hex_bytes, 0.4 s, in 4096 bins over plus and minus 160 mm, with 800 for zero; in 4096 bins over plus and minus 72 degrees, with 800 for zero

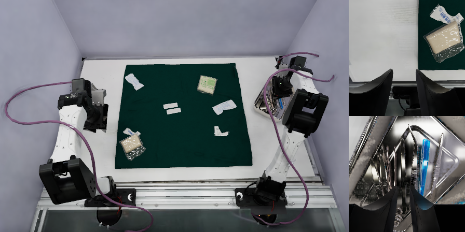R 507 935 643, 0 92 39, 100 0 1, 20. L -306 811 401, 0 96 28, 100 0 1, 38. Camera 963, 0 87 49, 100 0 0

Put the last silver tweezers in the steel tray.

9287F94B27FD846800A988008008008008008008E4
